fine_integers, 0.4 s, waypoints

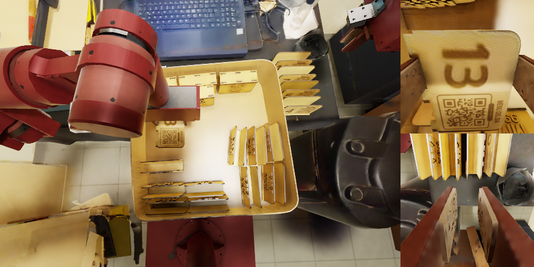R 628 -318 206, -1 0 -100, 100 2 -1, 15. L 487 70 113, 0 0 -100, 1 -100 0, 63. Base. Head 0 78. Camera 358 1 558, 21 0 -98, -1 -100 0
62783,-31832,20591,-21908,-22457,80,1459,48682,6987,11283,31370,93,39,6268,0,0,0,9,13600

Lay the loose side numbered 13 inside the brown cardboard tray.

62779,-31913,20493,-21958,-22399,78,1310,48179,6491,4283,31362,29,3,2176,0,0,2,-1,13590
